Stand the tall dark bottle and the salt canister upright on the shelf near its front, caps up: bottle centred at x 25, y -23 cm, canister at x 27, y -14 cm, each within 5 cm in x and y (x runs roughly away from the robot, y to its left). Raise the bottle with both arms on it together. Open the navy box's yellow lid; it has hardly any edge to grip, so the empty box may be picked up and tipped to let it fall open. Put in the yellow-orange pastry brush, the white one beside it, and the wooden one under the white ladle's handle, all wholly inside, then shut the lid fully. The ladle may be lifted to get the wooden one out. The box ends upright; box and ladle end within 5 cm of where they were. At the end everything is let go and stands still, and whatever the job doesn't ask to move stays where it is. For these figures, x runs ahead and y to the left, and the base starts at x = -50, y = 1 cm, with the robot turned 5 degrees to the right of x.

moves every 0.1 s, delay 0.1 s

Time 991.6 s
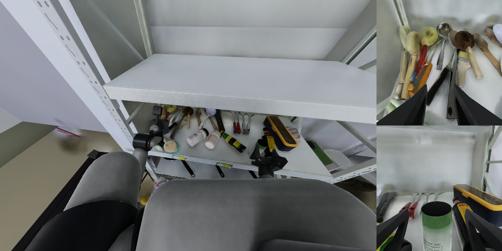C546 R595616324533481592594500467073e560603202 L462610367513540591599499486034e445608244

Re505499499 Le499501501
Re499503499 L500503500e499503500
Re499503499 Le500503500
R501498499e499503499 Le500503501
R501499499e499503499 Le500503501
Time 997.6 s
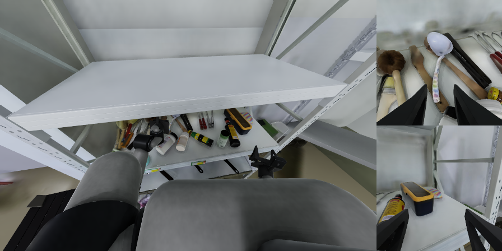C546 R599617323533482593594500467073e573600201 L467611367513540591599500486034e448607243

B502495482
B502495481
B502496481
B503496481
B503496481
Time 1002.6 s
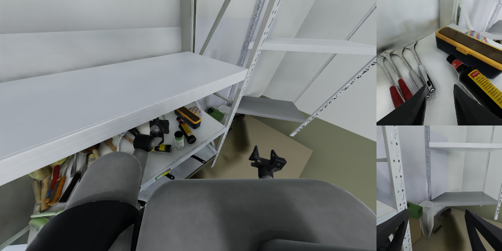C545 R598616319532482593594500467073e573598197 L466610363513540591599500486034e448606240

hold
R491499509497497501506 L502501504497499498509
R482500518493493502506 L504504508495499497509
R474499525491491503500e490506506 L506504512494498496506
R473496529491490502500e484509509 L506504513493498495500
R475497526492492503500 L507503512493498495500e522503521
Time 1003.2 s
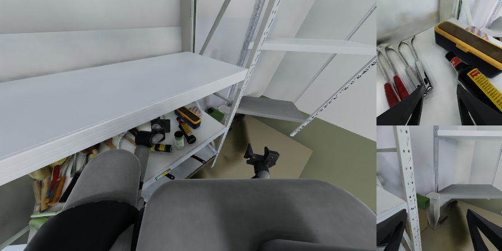C545 R591618326525494597597500475078e573599199 L467613366513546588599495488043e451606244

R476497526492492502500 L506503512494498496500e525503520
R473497527491490502500e498508517 L510504512494498494500
R474496527492490502500e496508517 L509504511494498494500
R475495526493492502500 L507502511494499494500
R474496528492491502500 L506503510494498494500
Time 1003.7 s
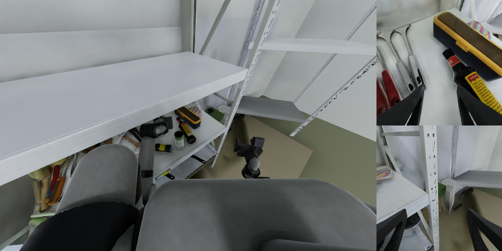C545 R577620339509513599600503490078e571603207 L470616371515556581598484493043e461607254

R475494527492491502500 L505503510495498494500e522498516
R475494527492490502500 L503503509495497494500e523498515
R472496527492490502500e502507531 L503504509495497493500
R474496526492491502500e498507532 L503503508496498493500
R476497527492491503500 L503503508496498493500
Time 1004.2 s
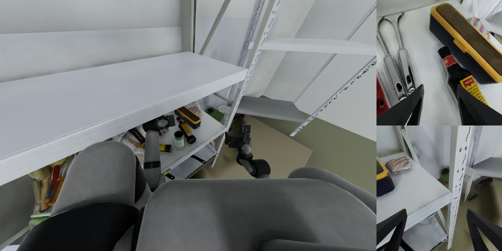C545 R564620352493529595600506506078e575607221 L473619375518562577596473498043e469607261

R476499528491491503500 L503503507496498492500
R475498527491491503500 L504503507496498492500
R474496527492491503500 L502503507496498492500e517494512
R474497527491491503500 L503503507496498492500e518494512
R474497525491491503500 L504502506497498492500
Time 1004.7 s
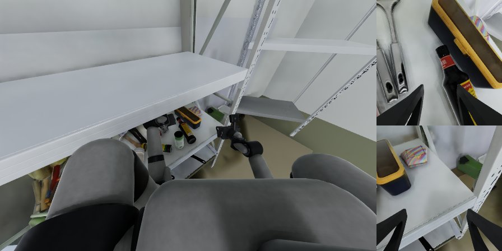C545 R553622363479543588598512518078e576608238 L473622378523565573593463504043e474605266

R472496523490491503500 L505503506497498492500
R469498520488490502500 L504505507496498491500
R474498515492492502500 L504502506497498492500
R473497511491493502500e488493530 L505501507497498491500
R467502507486491501500e484491535 L506503507496498489500
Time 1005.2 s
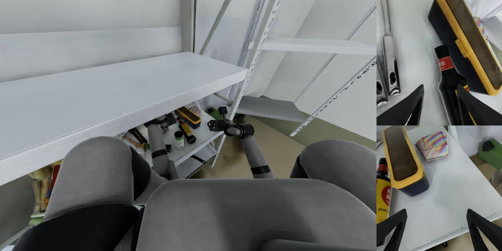C545 R540623372465558573594520529078e574604258 L475625381529566570586451511043e480602272

R473500505490493501500 L504503505497499493500
R477494504492494500500 L505501506497499493500
R471503497487492499500 L505503508496498490500
R475503497490494500500 L505501506497499492500
R474497498491495501500 L506500506498499492500
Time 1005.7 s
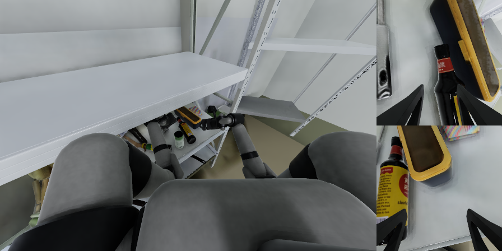C545 R525627371456572554589527536078e568601270 L476629383535567566579441518043e483598278

R469503494486493499500 L506502507496498490500
R474501496490494500500 L505502505497498493500
R476496499492495500500 L506499506498499493500
R478501496490495499500 L504501507498499493500
R476501496490494499500 L504502506497498493500
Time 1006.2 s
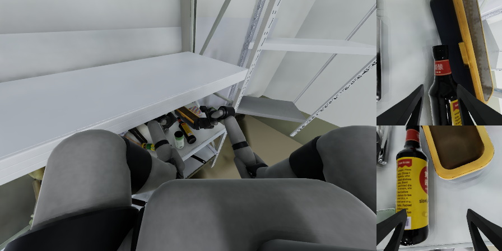C545 R515630368453582534586533538078e561596279 L477632386541566563570433524043e484595282

R484496499495496500500 L504498504499499495500
R488497499495497500500 L503497504499499496500
R487500497494497500500 L501499504499499496500
R486500497495497500500 L502500503498499496500
R487497498496497501500 L503499503499500496500
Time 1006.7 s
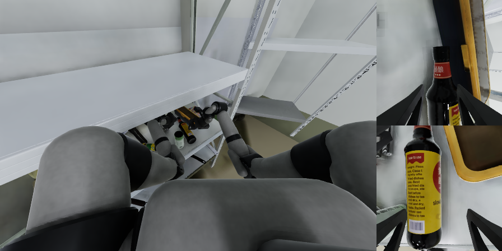C545 R508631367453585524585536539078e557592285 L478633387544565562565429528043e484592285

R489498498496497500500 L503498503500500497500
R490498498496498500500 L502498503500499497500
R489498498497498501500 L500499502499499497500
R490498498497498501500e500490509 L501499503499499497500
R493498499497498500500e502490508 L502497503
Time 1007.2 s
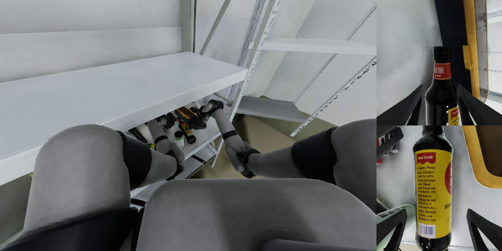C545 R503632365451585516583540540078e555589288 L479634388546564561562427529043e484590287

R499497501 L501497502
R501497502 L501497501
R501498501 L500498501
R501498501 L500498501
R501498501 L499498501
R501498501 L500498501
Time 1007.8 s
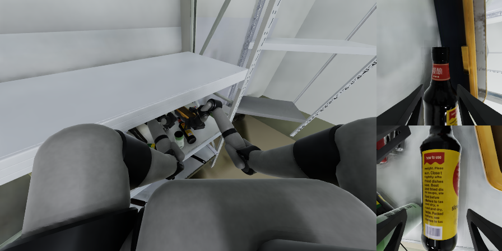C545 R503631366451586515583540540078e555587289 L479633388547564561561427530043e484590287

hold
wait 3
R499505501 L504503503501500497500
R497510501 L507507506503500494500
R493517502 L510512510503500493500
R491520502500499500500 L509515512502500494500
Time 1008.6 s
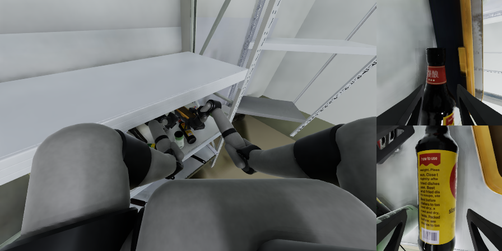C545 R502635366452586515583539540078e555586290 L482636391551558563556422527043e483589288

R490521503 L511514515502500497500
R489519503 L510511516
R492510502501500501474 L506505510500501501480
R495501500501499501474e502495502 L501500503500501501480
R499499500500500500484e503496502 L497497501501501501489
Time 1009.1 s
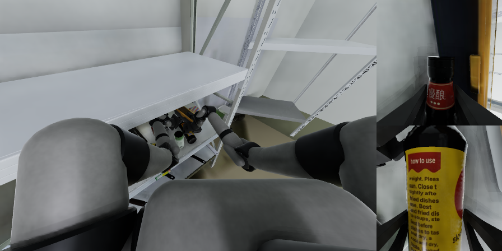C545 R498643367452586515583539541063e554585291 L487642396553556564553419527029e480586291

R499498501500500500490 L499497501500500501494
R499498501500500500490 L498497501500500501494
R500498500500500500490 L499497501500501501494
R499493502504500502490 L499488502504501502504
R499488503508501504490 L499478503508501504500
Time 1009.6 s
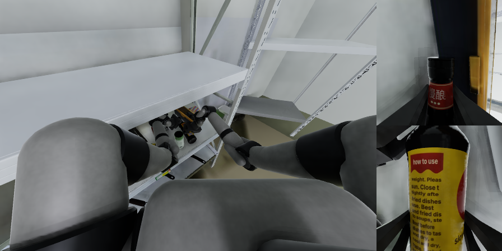C545 R498642367451586515582539541062e556586290 L486641396553556564554420526029e480587290

R500481505513502506490 L501466504513501506500
R501479504515502507490 L504461503516501507500
R502481503516502508490 L504462500517501507500
R502485502516502508490 L505466498516501507500
R503487501516502508490 L506469495516502507500
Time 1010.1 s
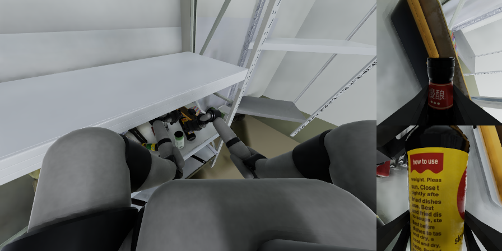C545 R498634369443575535579537548062e562593282 L488625397549546575563423506029e484594282

R502487500517502508490 L506469494517502507500
R502488500517502508490 L507470492518502506500
R502489498517502508490 L507471491517501506500
R502489497517501508490 L507472488517502506500
R502488497517501507490 L508471487518502507500
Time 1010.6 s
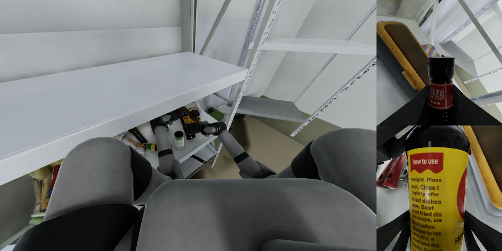C545 R499629369436551558576532556062e570600268 L492611392546527584573434481029e483603269

R501488496517501507490 L508472486519502507500
R502489495517502508490 L508474484518501506500
R502490494517502508490 L508477482518501506500
R501490493518501508490 L509478481518502506500
R501491493518501507490 L508479479518502506500
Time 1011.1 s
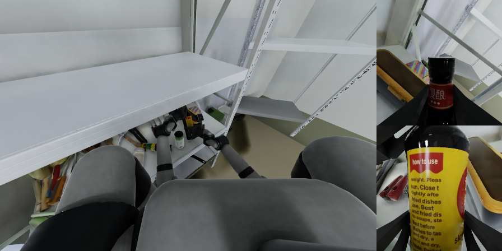C545 R501626367434524572576522562062e573604257 L497600384548506588578452461028e479609256

R501492492517501507490 L508481478518501506500
R501494491517501507490 L509484477518501506500
R502493492518501507490 L509486476518501506500
R501493492518501508490 L509488475518501506500
R501493492517501507490 L508489475518501506500
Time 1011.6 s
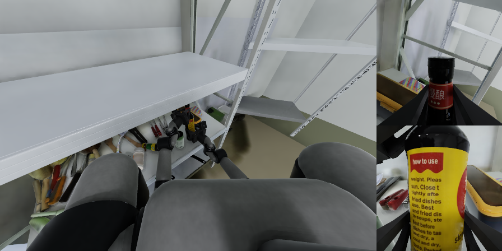C545 R502625364435494576575511565062e570607251 L502595372551486585581475447028e475611243

R500493495511500505490 L504491484511501503500e492499487
R500493496509500504490 L504492487510501502500
R501493497511501504490 L505491486511501502500
R501493496511501504490 L505491486511501502500
R500494497508501504490 L504494489508500502500
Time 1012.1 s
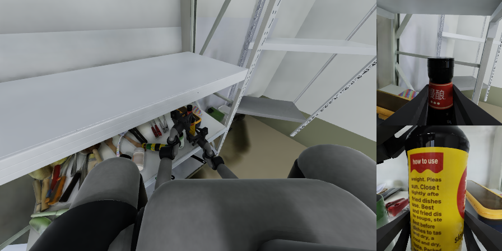C545 R503625361437478574576505565062e564608250 L504594365554474580581490443028e473612237

R501493498507501503490 L503494490507500501500
R500493498507501503490 L502493492507500500500
R501494498507501503490 L503494492506501500500
R500493498506500503490 L503493493506500501500
R500492499506500502490 L502492492507500501500
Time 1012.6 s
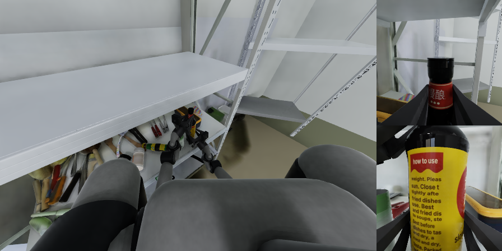C545 R503626360439469573576502565062e560609252 L505595361555469578581497441028e473612234

R500492500506500501490 L502492494506500500500
R500492501504500501490 L501492497503500499500
R500492502 L501491499
R500491502 L500491500
R500491501 L500490500
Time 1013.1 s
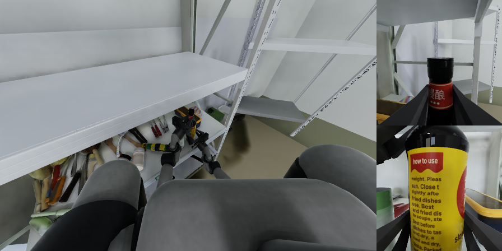C545 R503627359440467572576501564062e559609253 L506596359556468577581500441028e473612233

R500491501 L500490500
R500491501 L500491499
R499493501 L500492500
R499495500 L500495500
R500497500 L500496500
R500497500 L501497500
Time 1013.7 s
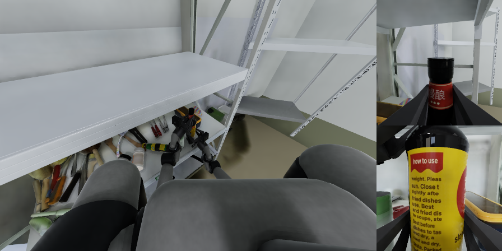C545 R503625360440465572576500565062e558609253 L506594359555466576581500441028e473612233

L501498500
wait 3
R500503500 L500502500
R500506500 L500506500
R499510499 L500510501
R499512499 L500512501
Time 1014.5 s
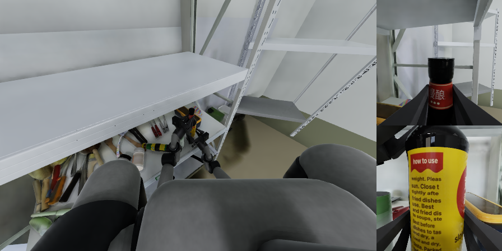C545 R503626360440464571576500564062e557609254 L506595359555465576581500441028e473612234

R499509500 L499509501
R498507500 L499507501
R498507500 L499507501
R498505499 L499507501
R499505499498500499517 L499507500498501501538
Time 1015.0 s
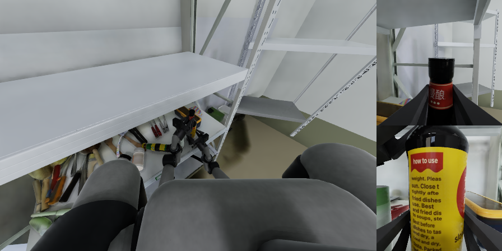C545 R504627360440463571577499564062e556608256 L506596359554464576581500442028e473612234

R499506499498500499517 L499507500498501501538
R500507499498500499513 L498507500498500502526
R499508499 L499507500498500502507
R499506499 L499506500
R500504499 L499505500
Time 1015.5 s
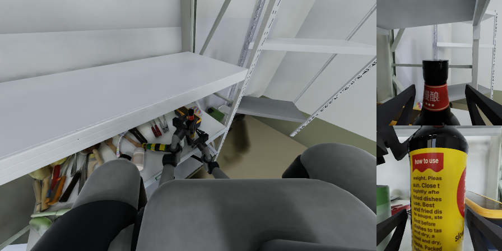C545 R503628360440463571576499564077e556608256 L506596359555464575581500441065e473612234

R500503499 L499503500
R505500493 L495498494
R511496487 L490494487
R518492482 L486491480
R516497479 L487493480
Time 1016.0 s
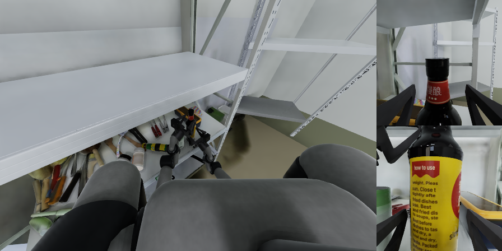C545 R507626357439464571576498565077e560609252 L503595355556465575581501441065e472611230

R514499480 L489495482
R509499487 L493496488
R507498490 L494496490
R507497491 L494496490
R508498491 L494496491
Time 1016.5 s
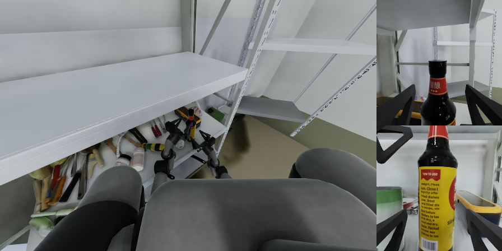C545 R512625351439464571576498565077e566609245 L498594349556466576581501441065e469610224

R507499492 L496497492e490496493
R506498493 L496497493e488496494
R506497493 L494497493
R506498493 L493495494
R505499494 L495495495
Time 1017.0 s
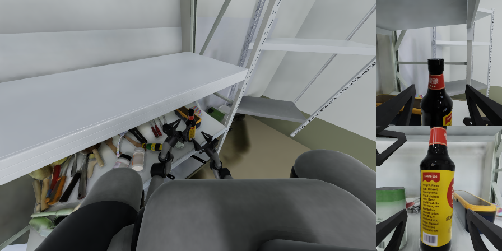C545 R514625348439464571576498565077e568609242 L497595346557466575580501440065e466609221

R503499497 L497495497
R502498499 L498495498e494498499
R502497499 L498495499e494498500
R502497499 L498495500
R501498499 L498495500
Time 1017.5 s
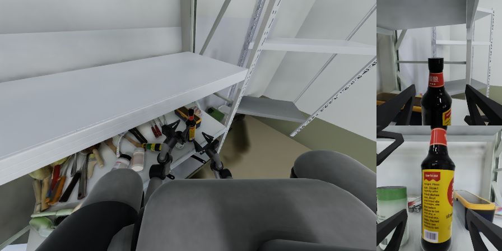C545 R515625347439464571576498565077e569609241 L496595345557467575580501440065e465609219

L498495500
L499495500
L500497500
L500498500
hold
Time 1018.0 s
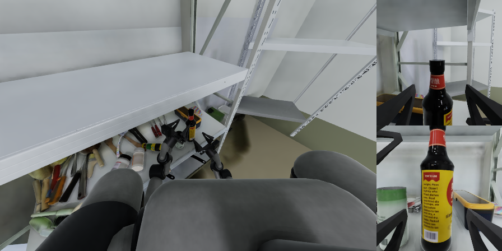C545 R515625347440464571577499564077e569609240 L496594345556466576580501441065e465609219

hold
hold
hold
hold
hold
